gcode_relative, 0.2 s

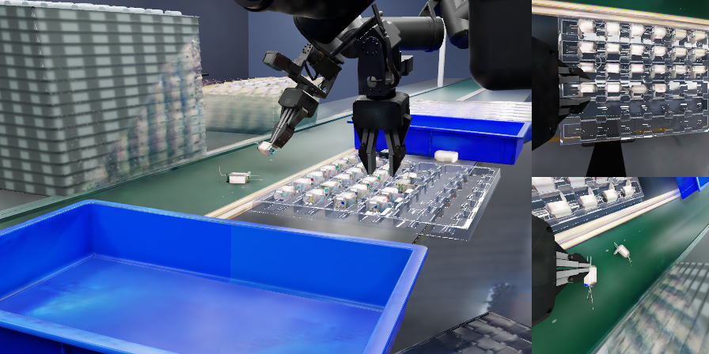R 473 -212 65, 31 43 -85, 84 -55 3, 4. L 160 37 76, 0 -22 -97, -100 0 0, 30. Camera -95 973 264, 44 -87 -21, -89 -45 0

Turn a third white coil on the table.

T1 G91 G1 X-15.3 Y-2.6 Z-14.4 A7.6 B-4.9 C-7.7 S0.0
T2 G91 G1 X0.0 Y0.0 Z0.0 A0.0 B0.0 C0.0 S29.3
